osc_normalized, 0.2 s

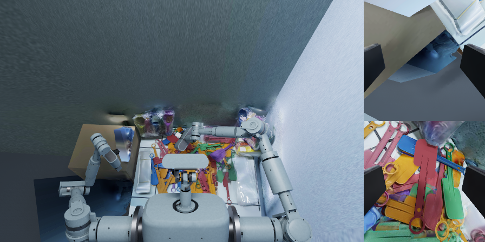R 578 39 128, 41 32 -86, 81 -56 18, 88. L 370 403 240, -2 1 -100, -71 -71 0, 88. Camera -81 -2 1433, 52 2 -85, 0 -100 -1

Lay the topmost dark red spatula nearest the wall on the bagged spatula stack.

[0.057, 0.029, -0.132, -0.004, 0.145, -0.117, -0.99, 0.000, 0.000, 0.000, 0.000, 0.000, 0.000, -1.00]
